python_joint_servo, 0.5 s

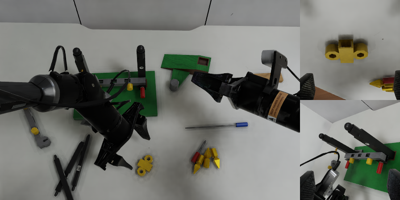R joints 0 87 -28 -68 -55 83, 316 -128 212, 56 78 -29, 37 -55 -75, 69. L joints -35 111 -57 -45 44 -63, 212 21 66, -23 -44 -87, 87 -49 2, 74. Camera 11 -14 700, 47 0 -89, 1 -100 0
right.servo_j([0.008, 1.521, -0.487, -1.192, -0.960, 1.454])
right.gripper.move(0.069)
left.servo_j([-0.611, 1.937, -0.991, -0.778, 0.768, -1.095])
left.gripper.move(0.074)

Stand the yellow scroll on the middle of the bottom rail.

right.servo_j([0.008, 1.522, -0.487, -1.192, -0.960, 1.453])
right.gripper.move(0.070)
left.servo_j([-0.610, 1.938, -0.975, -0.783, 0.774, -1.079])
